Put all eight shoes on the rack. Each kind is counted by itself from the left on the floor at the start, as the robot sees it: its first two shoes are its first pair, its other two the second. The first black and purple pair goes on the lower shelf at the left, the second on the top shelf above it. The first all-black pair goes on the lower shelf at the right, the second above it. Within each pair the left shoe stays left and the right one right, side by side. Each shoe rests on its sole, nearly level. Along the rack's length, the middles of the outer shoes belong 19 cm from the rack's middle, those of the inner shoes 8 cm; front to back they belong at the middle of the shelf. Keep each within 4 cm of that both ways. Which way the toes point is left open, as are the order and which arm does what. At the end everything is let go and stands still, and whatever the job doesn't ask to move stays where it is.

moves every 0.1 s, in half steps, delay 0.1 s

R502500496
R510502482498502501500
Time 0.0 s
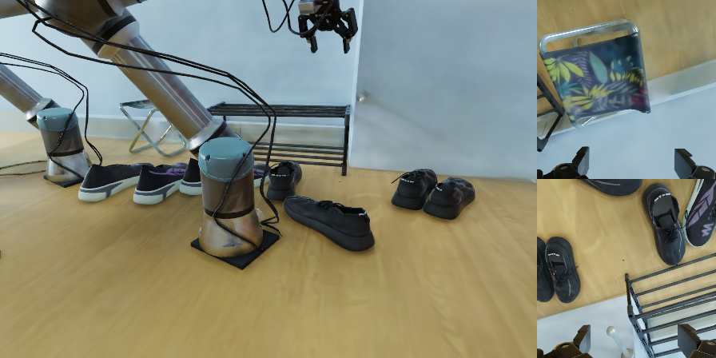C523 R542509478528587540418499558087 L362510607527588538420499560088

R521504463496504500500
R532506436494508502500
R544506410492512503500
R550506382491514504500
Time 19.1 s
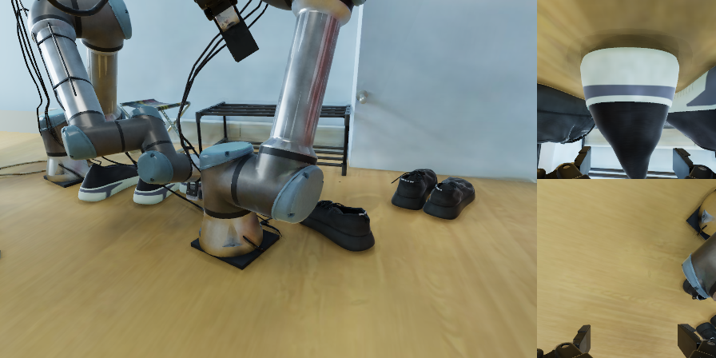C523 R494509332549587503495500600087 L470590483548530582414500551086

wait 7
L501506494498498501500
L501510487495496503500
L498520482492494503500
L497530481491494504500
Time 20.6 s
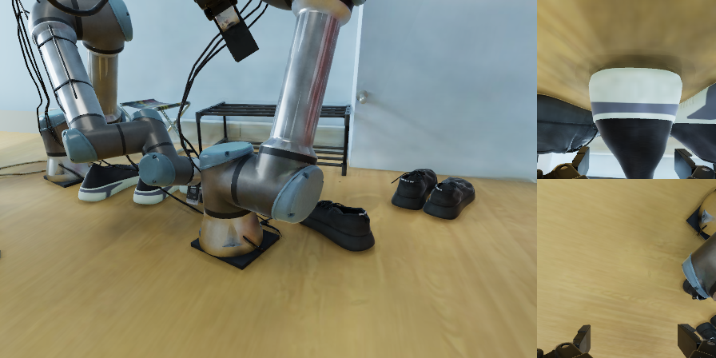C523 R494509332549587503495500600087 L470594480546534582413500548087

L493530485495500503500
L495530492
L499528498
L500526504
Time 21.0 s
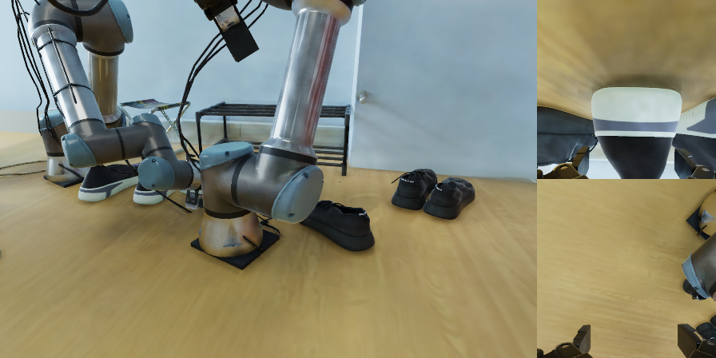C523 R494509332549587503495500600087 L469598479545536582412501548087

L501524509
L503520512
L505516516
L505512516
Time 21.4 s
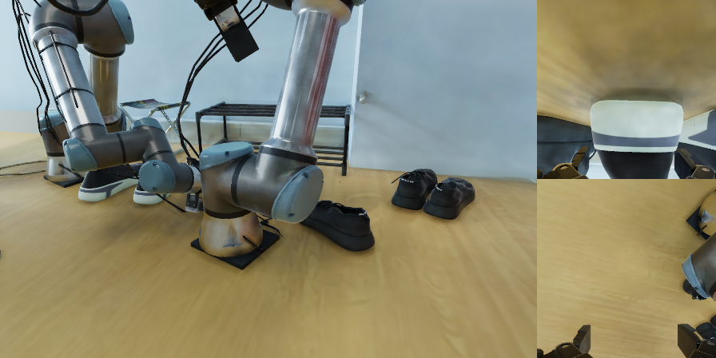C523 R494509332549587503495500600087 L470600479545536581413501549087

L505510516
L505508516
L505508516
L504506514
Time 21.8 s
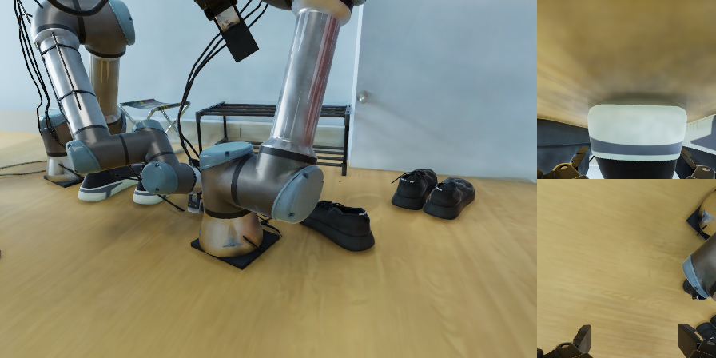C523 R494509332549587503495500600087 L470602480545536581413501548087

L505504511
L505504511
L504502509
L504502509
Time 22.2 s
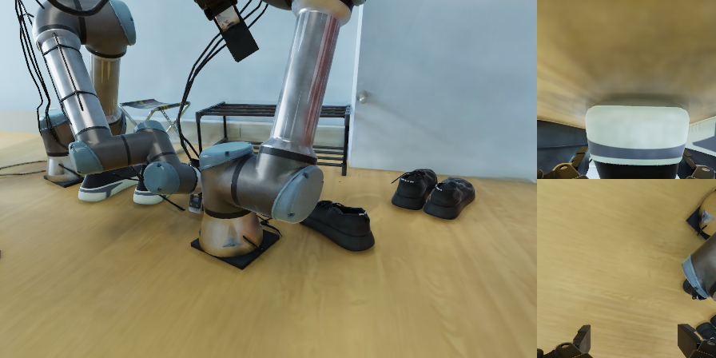C523 R494509332549587503495500600087 L471602482545536581413500548088

L502502511
L503502512
L503502512
L502500511
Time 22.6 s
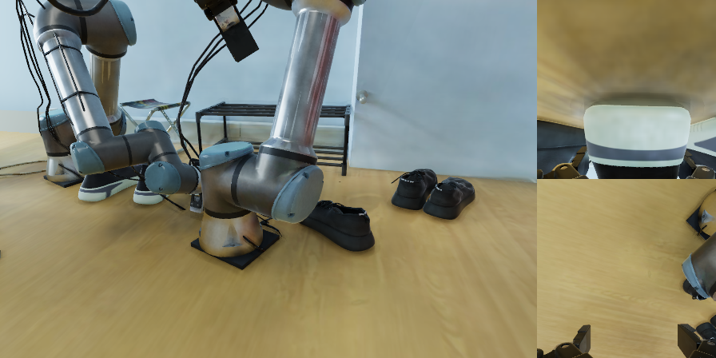C523 R494509332549587503495500600087 L471602482545536581413500549088

L504500509
L504500509
L504500509
L502500511
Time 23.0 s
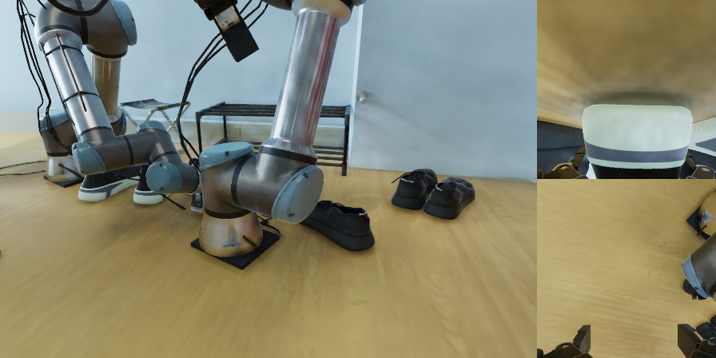C523 R494509332549587503495500600087 L472602483545536581413500549088

L502500511
L501500509
L500500507500500500460
L499500506500500500460
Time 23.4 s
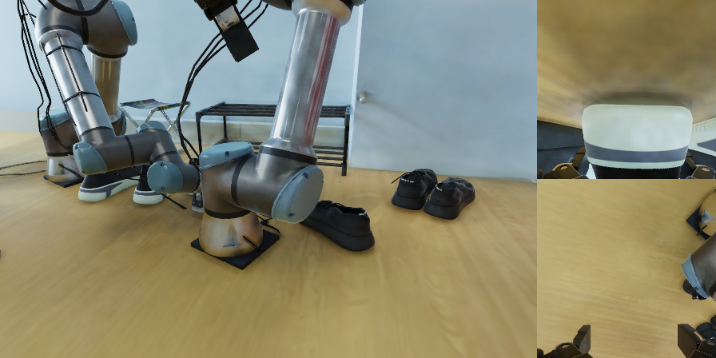C523 R494509332549587503495500600087 L472602484545536581413500549088

L499500506500500500460
L499500506
L500498504500498500460
L500498504500498500460
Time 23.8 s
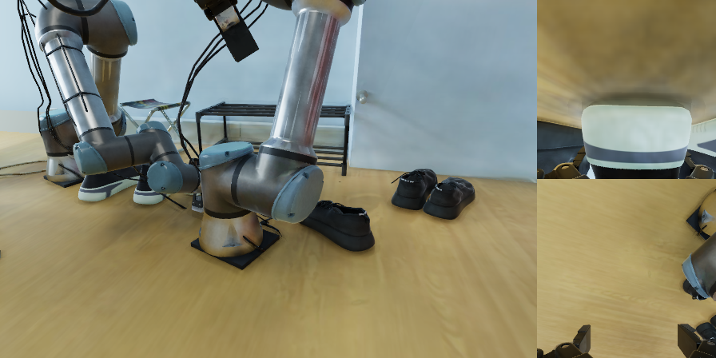C523 R494509332549587503495500600087 L472602484546536581413501549086

L500498504501498502460
L499500503
L499500503
hold
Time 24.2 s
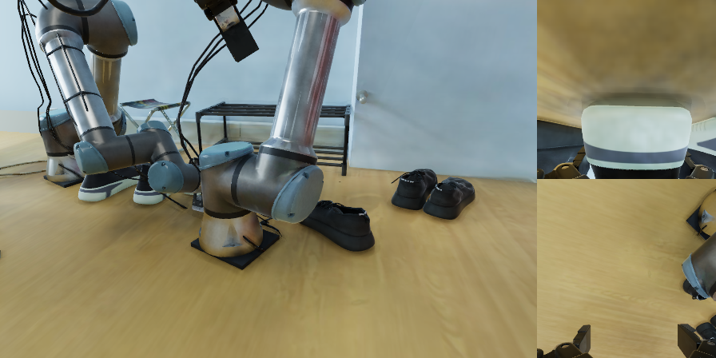C523 R494509332549587503495500600087 L472602484545536582412500548086

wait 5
L500492500
L500482500
L500472500
L500460500499498498490
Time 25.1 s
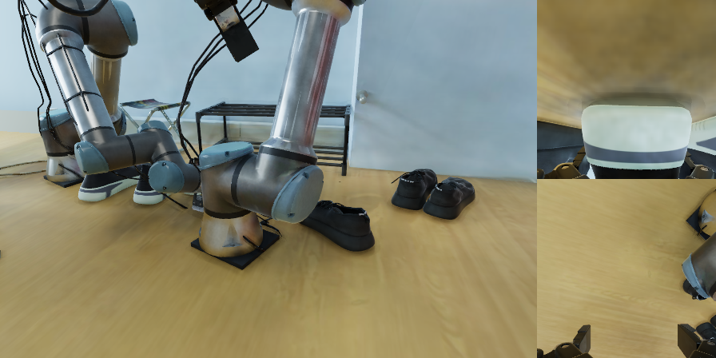C523 R494509332549587503495500600087 L472602485544536582412499548086

L501464497
L501472497
L501482497
L501488497
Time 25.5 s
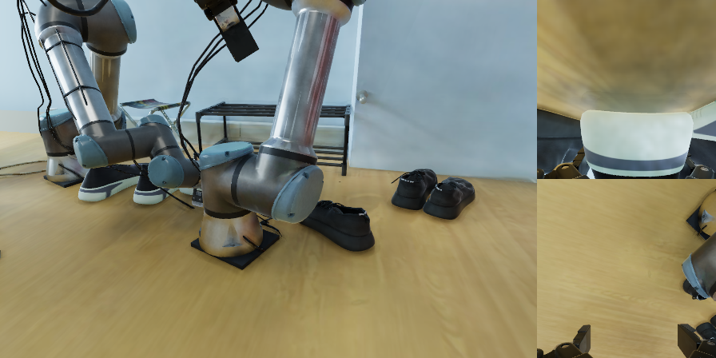C523 R494509332549587503495500600087 L472599485544536582412500547086

L501492497
L502492496
L502494496
L501496497
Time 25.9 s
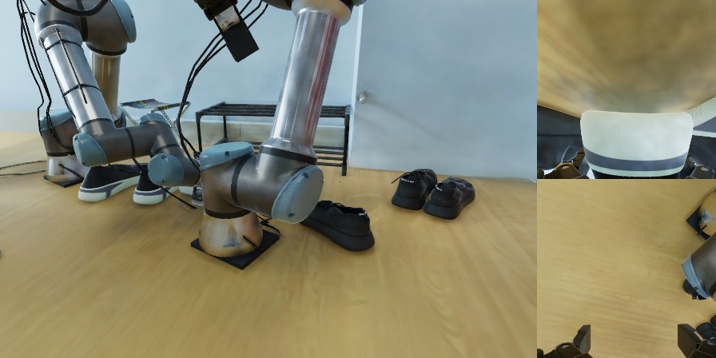C523 R494509332549587503495500600087 L472598485544536582412500547086

hold
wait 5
L497484502
L489436505504502500490
L475368509505504497490
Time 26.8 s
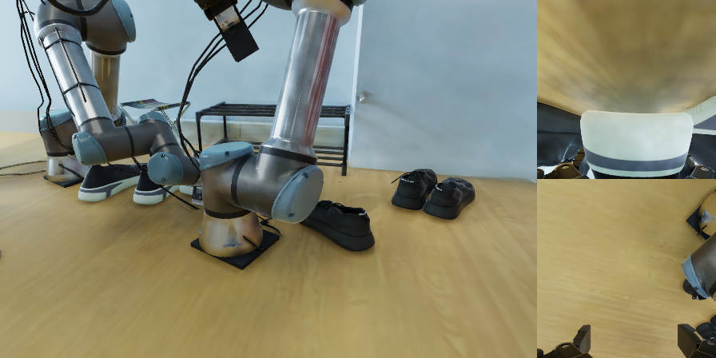C523 R494509332549587503495500600087 L472597484544536582412501547086

L455296519508506495490
L436240534509510492490
L444284531508508495490
L432272546507508493490
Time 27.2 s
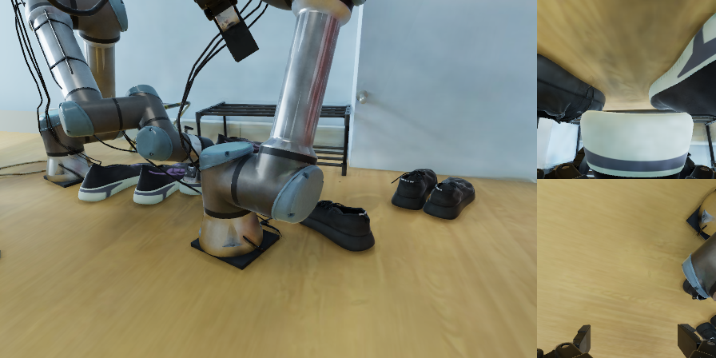C523 R494509332549587503495500600087 L468576486547533582413501549086

L424278556507508493490
L422288563507508493490
L433326558506508494490
L452380543505506497490
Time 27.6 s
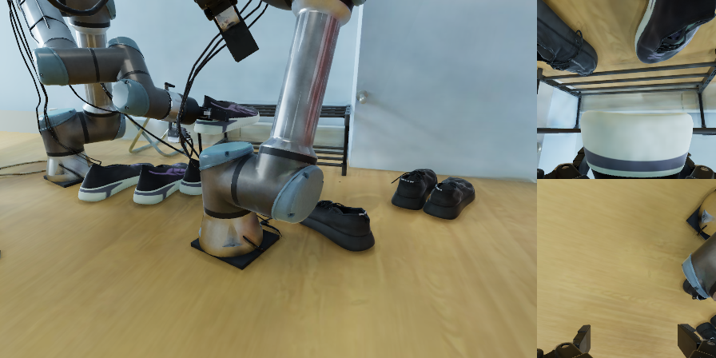C523 R494509332549587503495500600087 L459549492550529581415502552086

L471430528
L484464515
L493482507
L496492505
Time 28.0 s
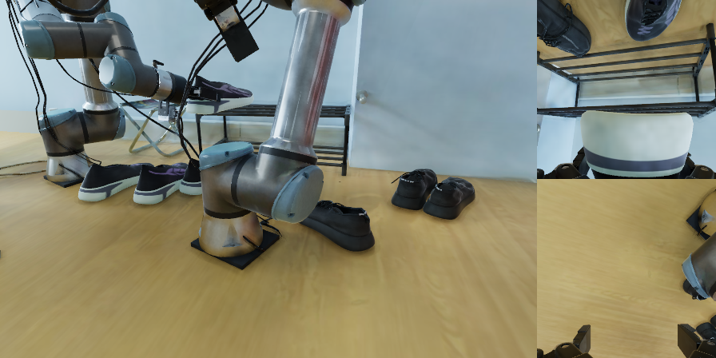C523 R494509332549587503495500600087 L455538496552528581416502554086

L499496503
hold
hold
hold
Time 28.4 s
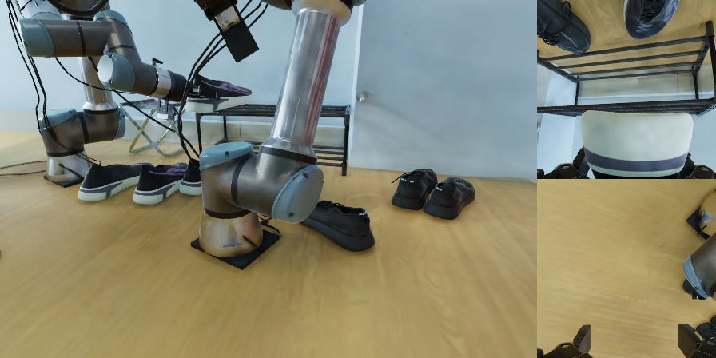C523 R494509332549587503495500600087 L455537496552527581416502554086

L515500516500494500490
L554500565503480501490
L605500637504462502490
L649506718508442505490
L629506695507450503490
L635514744508444505490
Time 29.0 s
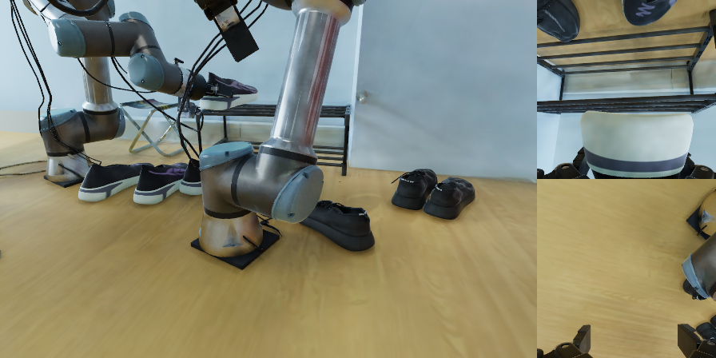C523 R494509332549587503495500600087 L465537510541526587410501543086

L594514685505458504490
L587518708505456504490
L568518685505462504490
L548516640504472502490
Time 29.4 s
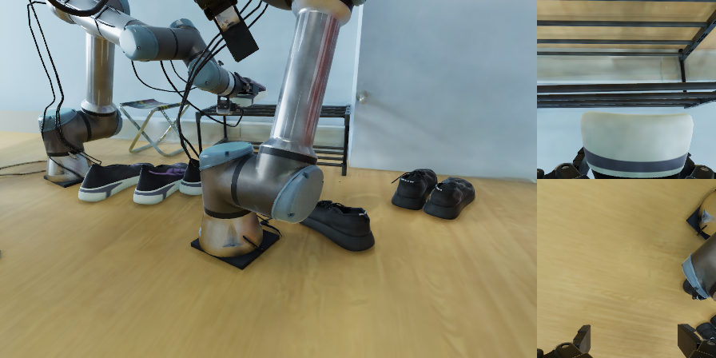C523 R494509332549587503495500600087 L478538535522524594403498524086

L529512593502482503490
L517508551501490502490
L509504525
L505504511
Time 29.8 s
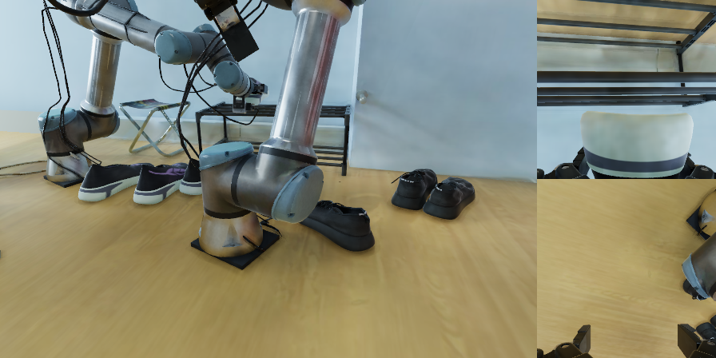C523 R494509332549587503495500600087 L482540548513523596401497514086

L503502505
hold
hold
hold
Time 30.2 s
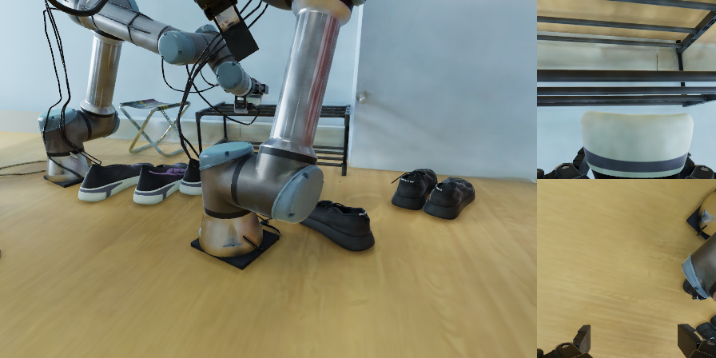C523 R494509332549587503495500600087 L483540550512523596401497513086

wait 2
L504510502496508498490
L508520509493514497490
L508524512492516498490
L509526518491518497490
L509530521491520497490
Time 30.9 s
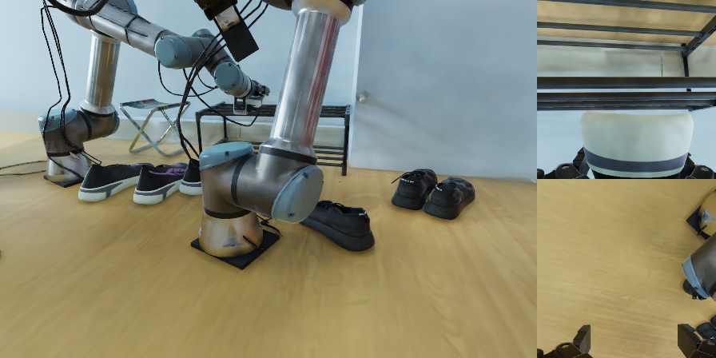C523 R494509332549587503495500600087 L484542550517526595402498518086

L506522517493516497490
L505522516496512498490
L503520515499508498490
L501520513
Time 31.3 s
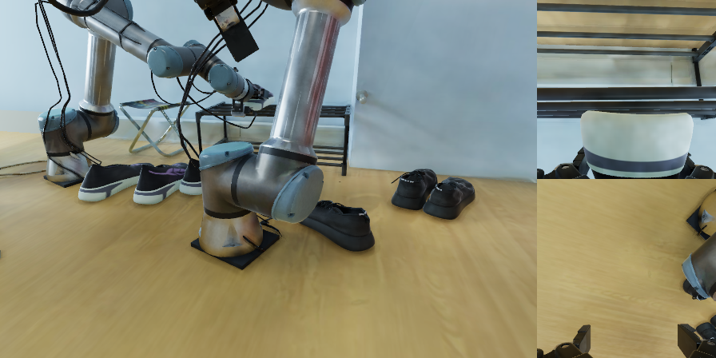C523 R494509332549587503495500600087 L485546552523528593403499525086

L500518512
L500512507499502498514
L499508506
L499506503
